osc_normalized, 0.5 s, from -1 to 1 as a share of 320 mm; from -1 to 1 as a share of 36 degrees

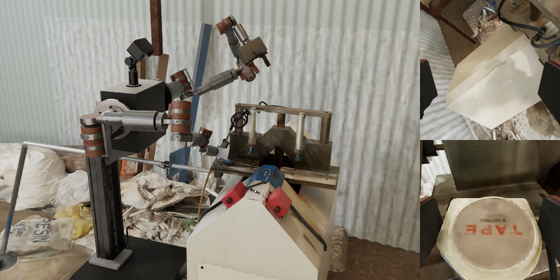R 396 92 71, 19 89 -41, 98 -20 1, 65. L 470 413 440, 58 -3 -81, -52 -78 -35, 72. Camera 941 -1677 821, -32 88 -34, 94 34 0

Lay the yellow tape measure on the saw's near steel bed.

[0.013, 0.068, -0.005, 0.000, 0.000, 0.000, -0.49, 0.000, 0.000, 0.000, 0.000, 0.000, 0.000, -1.00]
